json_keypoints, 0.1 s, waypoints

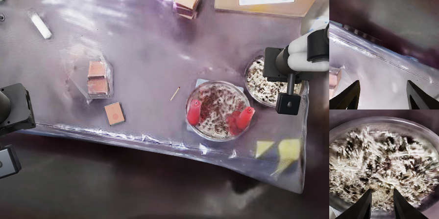R 533 -176 33, 18 -1 -98, 8 100 0, 24. L 356 351 172, 0 0 -100, -33 94 0, 51. Camera 182 84 739, 35 0 -94, 1 -100 0
{"right": {"points": [511.8, -174.9, 151.3, 531.1, -198.3, 33.1, 534.8, -154.4, 33.2]}, "left": {"points": [355.8, 351.0, 291.7, 344.2, 384.4, 171.6, 367.8, 317.4, 171.7]}}

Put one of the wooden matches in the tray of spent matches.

{"right": {"points": [510.8, -174.2, 184.3, 529.5, -198.3, 66.1, 533.7, -153.5, 66.2]}, "left": {"points": [356.1, 350.2, 291.5, 344.2, 383.8, 171.5, 368.2, 316.9, 171.5]}}
